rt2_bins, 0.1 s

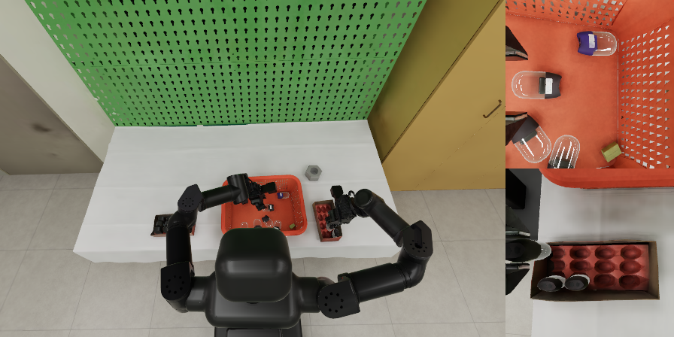R 346 -370 185, 0 5 -100, 6 -100 -5, 24. L 496 -43 96, 3 -40 -91, -100 -7 -1, 52. Camera -89 -21 1403, 53 3 -85, 1 -100 -2

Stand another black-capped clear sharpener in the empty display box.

0 128 127 125 127 126 127 255 128 128 125 130 129 129 124
